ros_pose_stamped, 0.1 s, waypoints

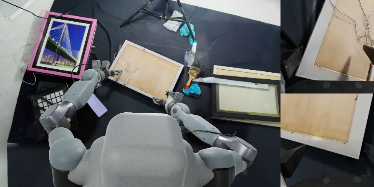R 412 -118 40, 44 28 -86, -15 -92 -37, 101. L 593 176 41, 47 -34 -81, -6 -93 36, 101. Camera 8 14 1490, 29 0 -96, 4 -100 1
right_pose: {position: {x: 0.4120, y: -0.1183, z: 0.0396}, orientation: {x: -0.957, y: 0.113, z: -0.208, w: 0.169}}
right_gripper: {position: 0.1014}
left_pose: {position: {x: 0.5933, y: 0.1762, z: 0.0412}, orientation: {x: 0.952, y: 0.019, z: 0.244, w: 0.186}}
left_gripper: {position: 0.1014}

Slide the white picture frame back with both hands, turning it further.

right_pose: {position: {x: 0.4180, y: -0.1043, z: 0.0450}, orientation: {x: -0.955, y: 0.119, z: -0.204, w: 0.179}}
left_pose: {position: {x: 0.6224, y: 0.1571, z: 0.0430}, orientation: {x: 0.947, y: 0.049, z: 0.256, w: 0.187}}
